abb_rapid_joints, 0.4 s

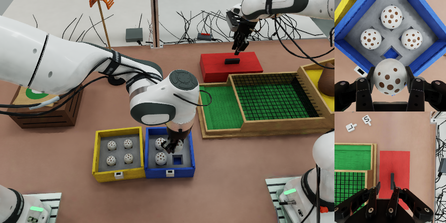R joints -17 37 31 -86 -13 119 -75, 693 -402 174, -2 13 -99, 100 0 -2, 44. L joints -38 21 -37 -114 17 129 -128, 175 -49 161, 2 1 -100, 68 -73 1, 49. Camera -195 7 869, 60 -4 -80, -7 -100 0
T_ROB_R: MoveAbsJ [-17.2,37.4,31.4,-86.4,-12.8,119.4,-75.3], vmax, fine, tool0;
T_ROB_R: g_MoveTo 44.3;
T_ROB_L: MoveAbsJ [-38.0,20.7,-36.9,-114.4,17.3,129.5,-127.8], vmax, fine, tool0;
T_ROB_L: g_MoveTo 49.3;

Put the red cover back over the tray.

T_ROB_R: MoveAbsJ [-13.9,40.2,29.2,-80.3,-16.3,116.9,-73.0], vmax, fine, tool0;
T_ROB_R: g_MoveTo 44.7;
T_ROB_L: MoveAbsJ [-38.3,22.4,-37.1,-113.0,16.7,129.8,-127.1], vmax, fine, tool0;
T_ROB_L: g_MoveTo 48.7;
